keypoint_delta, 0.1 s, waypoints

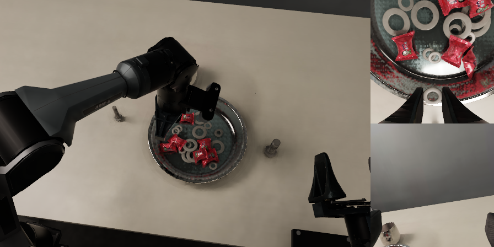R 261 492 160, -7 -4 100, 95 31 8, 100. L -32 655 324, -7 100 7, -27 4 -96, 18. Camera 741, 0 91 42, 100 0 0

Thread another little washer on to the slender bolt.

R500500500500499500500499500 L470500504494498507494499495
